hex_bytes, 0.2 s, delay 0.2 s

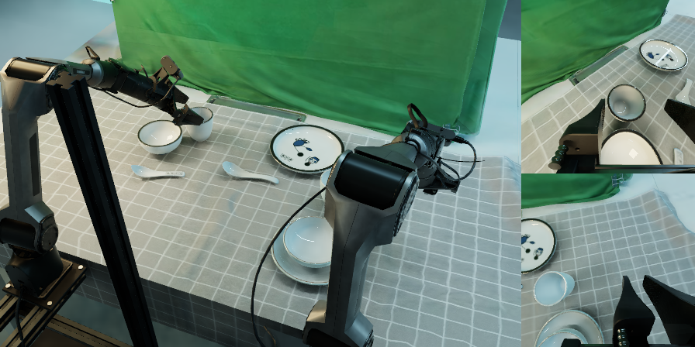R 322 706 743, 28 85 45, 86 0 -52, 27. L -179 732 1049, 69 65 34, 44 0 -90, 98. Camera 838, 0 67 74, 100 0 0

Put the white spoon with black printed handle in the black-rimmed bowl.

800800800800800800B797AF98977F74D65A8D700F
